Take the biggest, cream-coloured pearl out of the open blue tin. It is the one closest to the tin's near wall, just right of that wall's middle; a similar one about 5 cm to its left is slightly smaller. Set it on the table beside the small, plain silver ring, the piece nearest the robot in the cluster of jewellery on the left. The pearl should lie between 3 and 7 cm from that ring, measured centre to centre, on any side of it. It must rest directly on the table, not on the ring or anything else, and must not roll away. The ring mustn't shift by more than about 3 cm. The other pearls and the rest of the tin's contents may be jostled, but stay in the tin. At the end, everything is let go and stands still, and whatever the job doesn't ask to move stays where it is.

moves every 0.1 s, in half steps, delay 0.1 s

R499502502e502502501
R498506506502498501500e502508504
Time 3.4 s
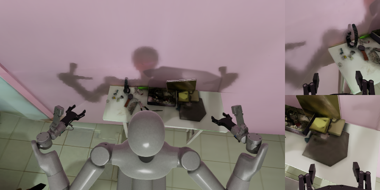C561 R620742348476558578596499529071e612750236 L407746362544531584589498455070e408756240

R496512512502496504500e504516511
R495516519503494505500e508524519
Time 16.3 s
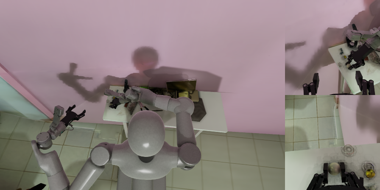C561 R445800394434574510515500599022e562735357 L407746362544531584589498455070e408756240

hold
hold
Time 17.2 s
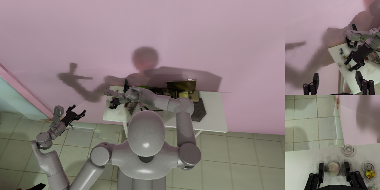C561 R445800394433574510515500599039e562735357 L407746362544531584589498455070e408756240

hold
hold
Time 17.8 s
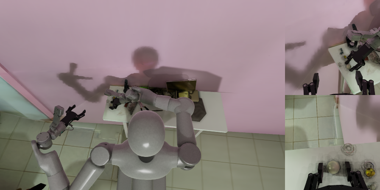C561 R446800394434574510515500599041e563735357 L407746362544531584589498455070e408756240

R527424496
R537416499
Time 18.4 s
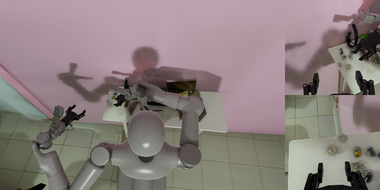C561 R457785393434575510516500599041e574729356 L407746362544531584589498455070e408756240

R497482498
R492488497
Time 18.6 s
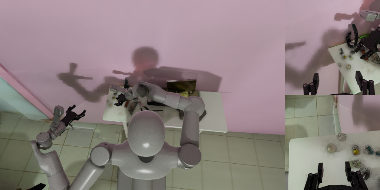C561 R458783393434575511516500599041e575728356 L407746362544531584589498455070e408756240

R492488497
R492488497
R492488497
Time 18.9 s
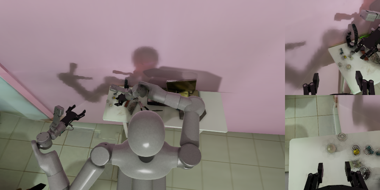C561 R458783393434575511516500599041e575728356 L407746362544531584589498455070e408756240

R494492498
R497494498
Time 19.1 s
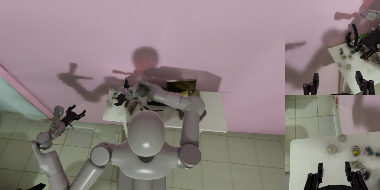C561 R457782393434574510515500599041e575728356 L407746362544531584589498455070e408756240

hold
hold
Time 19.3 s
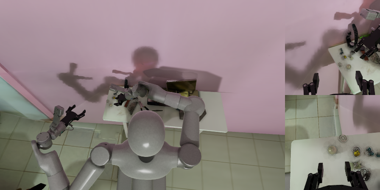C561 R457782393434574510515500599041e575728356 L407746362544531584589498455070e408756240

hold
hold
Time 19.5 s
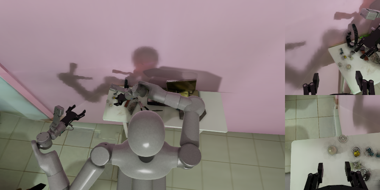C561 R457782393434574510515500599041e575728356 L407746362544531584589498455070e408756240

hold
hold
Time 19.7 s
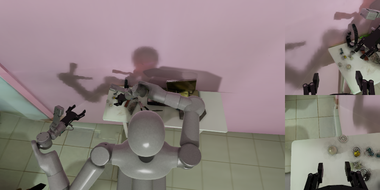C561 R457782393434574510515500599041e575728356 L407746362544531584589498455070e408756240

hold
hold
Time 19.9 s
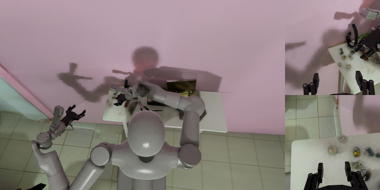C561 R457782393434574510515500599041e575728356 L407746362544531584589498455070e408756240

hold
hold
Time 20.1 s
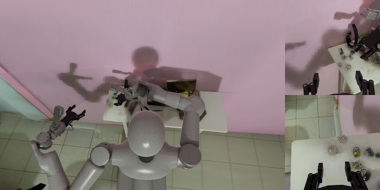C561 R457782393434574510515500599041e575728356 L407746362544531584589498455070e408756240

hold
hold
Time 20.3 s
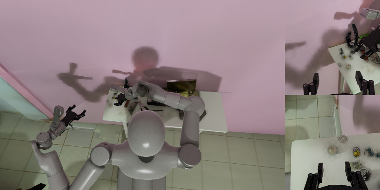C561 R457782393434574510515500599041e575728356 L407746362544531584589498455070e408756240

hold
hold
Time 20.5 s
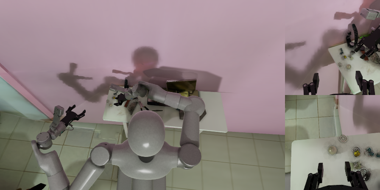C561 R457782393434574510515500599041e575728356 L407746362544531584589498455070e408756240

done
